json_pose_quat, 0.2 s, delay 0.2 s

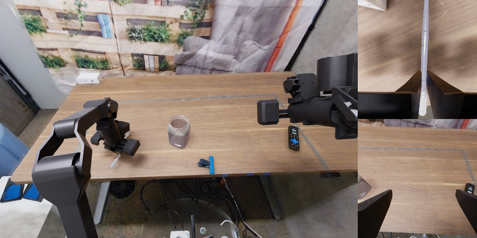R 351 -242 289, 76 1 -65, 2 -100 1, 86. L 395 294 38, -3 0 -100, -37 -93 1, 4. Camera 5 58 626, 70 -2 -72, -5 -100 -2
{"right": {"position": [0.351, -0.242, 0.289], "rotation": [0.002, -0.907, -0.012, -0.420], "gripper": 0.086}, "left": {"position": [0.395, 0.294, 0.038], "rotation": [0.004, 0.982, -0.187, -0.012], "gripper": 0.004}}

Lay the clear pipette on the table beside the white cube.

{"right": {"rotation": [0.001, -0.907, -0.012, -0.421]}, "left": {"position": [0.424, 0.311, 0.049], "rotation": [0.005, 0.960, -0.281, -0.014], "gripper": 0.000}}
